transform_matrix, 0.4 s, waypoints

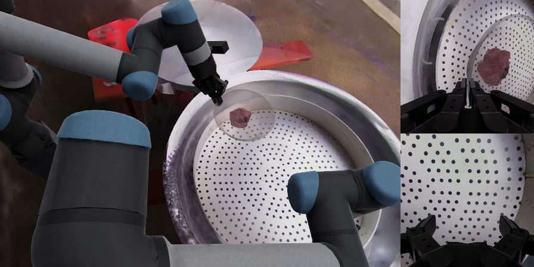R 567 -566 150, -1 0 -100, -13 -99 0, 84. L 568 -133 231, 12 -44 -89, 23 -86 46, 3. Camera 228 -459 864, 31 37 -88, 77 -64 0
right matrix: 0.991 -0.134 -0.005 0.567 -0.134 -0.991 -0.001 -0.566 -0.005 0.001 -1.000 0.150; gripper: 0.084
left matrix: 0.965 0.234 0.120 0.568 0.263 -0.859 -0.440 -0.133 0.000 0.456 -0.890 0.231; gripper: 0.003

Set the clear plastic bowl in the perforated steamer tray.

right matrix: 0.991 -0.136 -0.005 0.567 -0.136 -0.991 -0.002 -0.566 -0.005 0.002 -1.000 0.149; gripper: 0.085
left matrix: 0.965 0.235 0.119 0.579 0.263 -0.858 -0.442 -0.247 -0.002 0.458 -0.889 0.140; gripper: 0.000
